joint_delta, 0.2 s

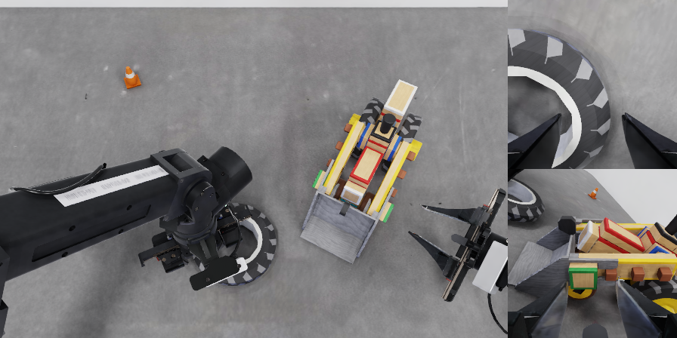R joints -24 77 22 5 -70 -81, 276 -250 105, 59 77 -25, 75 -41 52, 39. L joints -42 106 70 -53 -1 113, 250 83 31, 1 0 -100, -43 90 -1, 50. Camera -3 2 716, 51 0 -86, 1 -100 1

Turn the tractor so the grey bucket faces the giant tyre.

R500500500500500500499 L487469531462488477507
